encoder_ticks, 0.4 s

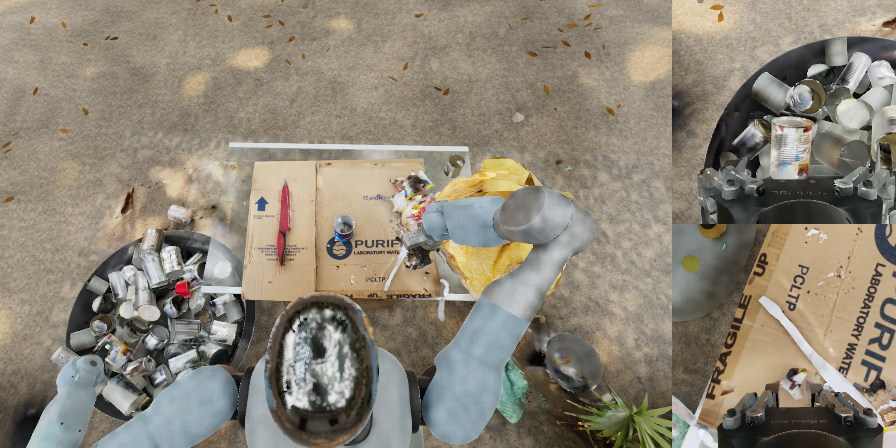R joints 63 62 -136 101 47 0 -30, 411 -233 497, -4 11 -99, 93 38 0, 29. L joints -43 34 110 -91 -108 13 -22, 128 747 408, 28 42 -86, 83 -56 0, 97. Camera -26 -28 1692, 43 3 -90, 2 -100 -2
2769,2754,499,3197,2587,2048,1712,29,1556,2433,3298,1013,823,2202,1797,97

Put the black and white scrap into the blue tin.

2836,2751,500,3220,2605,2050,1666,22,1556,2433,3298,1013,823,2202,1797,98
